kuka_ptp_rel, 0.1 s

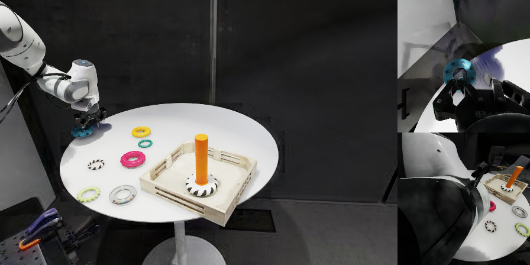R joints 53 57 -6 -80 35 149 117, 501 596 21, 2 34 -94, 100 -6 -1, 58. Camera 184 -484 528, 61 64 -48, 72 -69 -1

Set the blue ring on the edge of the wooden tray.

PTP_REL {A1 -0.03, A2 0.08, A3 0.00, A4 0.14, A5 -0.02, A6 -0.07, A7 0.01}
GRIP(17.0)
